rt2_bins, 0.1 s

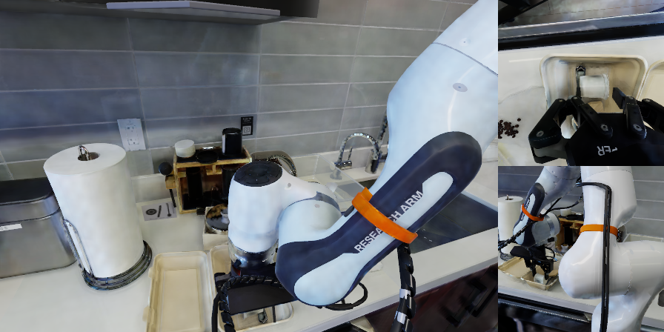R 517 293 40, 10 -3 -99, 38 93 1, 62. Camera 246 501 550, 71 -53 -46, -58 -81 3

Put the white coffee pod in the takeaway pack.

0 129 128 139 128 128 129 77
